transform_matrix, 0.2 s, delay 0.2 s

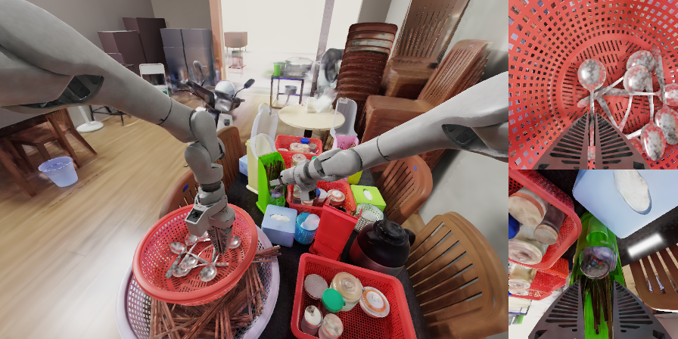R 745 -72 188, 63 37 -68, -50 86 1, 53. L 435 128 153, -14 -6 -99, 41 91 -12, 8. Base. Camera 53 25 746, 81 1 -58, 1 -100 1
right matrix: -0.587 -0.504 0.633 0.745 -0.338 0.864 0.373 -0.072 -0.735 0.005 -0.678 0.188; gripper: 0.053
left matrix: -0.902 0.409 -0.139 0.435 0.420 0.905 -0.064 0.128 0.100 -0.116 -0.988 0.153; gripper: 0.008
base: 0.000 0.000 0.000

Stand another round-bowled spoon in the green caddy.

right matrix: -0.592 -0.504 0.629 0.733 -0.332 0.863 0.380 -0.075 -0.735 0.016 -0.678 0.202; gripper: 0.055
left matrix: -0.902 0.409 -0.139 0.435 0.421 0.905 -0.064 0.129 0.100 -0.117 -0.988 0.175; gripper: 0.000
